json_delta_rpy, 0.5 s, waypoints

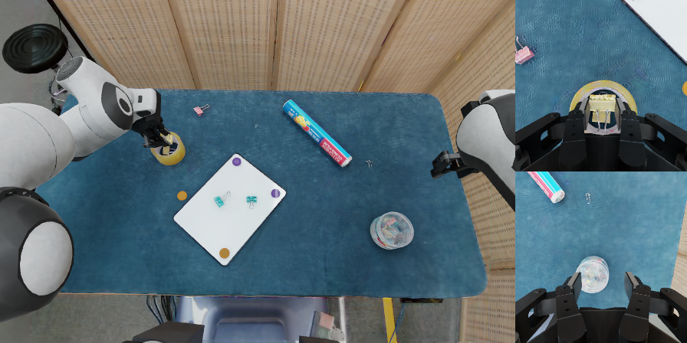R 513 -402 291, 0 0 -100, 13 -99 0, 50. L 629 331 100, 7 -29 -95, -98 -21 0, 29. Camera 245 5 861, 37 3 -93, 10 -99 1

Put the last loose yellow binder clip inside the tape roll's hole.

{"right": {"position": {"x": -0.6, "y": 0.3, "z": 0.2}, "rotation": {"roll": -0.2, "pitch": 0.0, "yaw": 0.0}}, "left": {"position": {"x": 1.9, "y": 1.8, "z": -11.7}, "rotation": {"roll": 0.4, "pitch": 0.1, "yaw": 1.0}, "grip": 0.00}}
